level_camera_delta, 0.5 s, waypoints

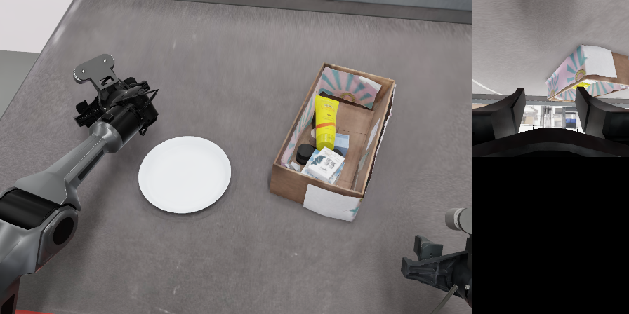R 299 530 232, 8 66 75, -100 2 9, 64. L -295 633 619, -53 56 64, -77 1 -64, 83. Camera 704, 0 81 59, 100 0 0

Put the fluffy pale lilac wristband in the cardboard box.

R502486512507501501500 L500500500500500500501
